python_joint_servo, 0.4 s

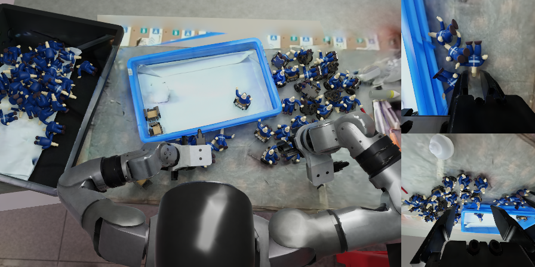R joints -75 -91 61 -19 -41 -66 38, 225 -190 133, 23 9 -97, -35 94 1, 63. L joints -42 50 -57 -35 -19 62 -29, 206 35 16, 14 -45 -88, -99 -3 -14, 20. Camera -13 6 899, 31 2 -95, 4 -100 0
right.servo_j([-1.306, -1.593, 1.068, -0.328, -0.715, -1.147, 0.657])
right.gripper.move(0.063)
left.servo_j([-0.731, 0.872, -1.000, -0.603, -0.337, 1.075, -0.509])
left.gripper.move(0.020)

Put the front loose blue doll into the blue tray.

right.gripper.move(0.064)
left.servo_j([-0.731, 0.866, -1.003, -0.599, -0.335, 1.073, -0.507])
left.gripper.move(0.000)
